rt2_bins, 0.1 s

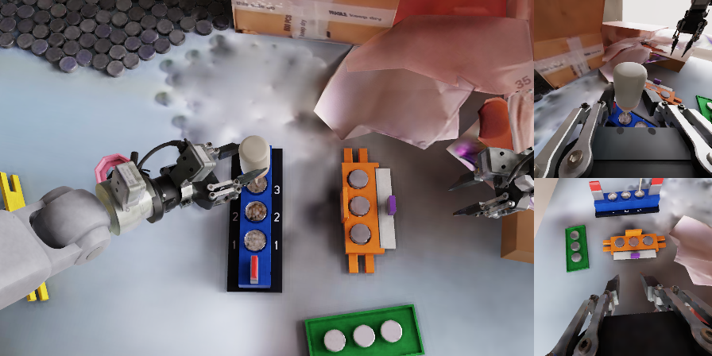R 329 -309 138, 7 49 -87, 99 -14 0, 41. L 452 -2 168, 31 -87 -37, -94 -34 1, 45. Camera 118 44 1002, 34 -7 -94, -20 -98 0

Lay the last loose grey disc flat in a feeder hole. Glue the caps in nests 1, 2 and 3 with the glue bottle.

0 128 128 128 128 128 128 135 128 128 125 128 128 128 255
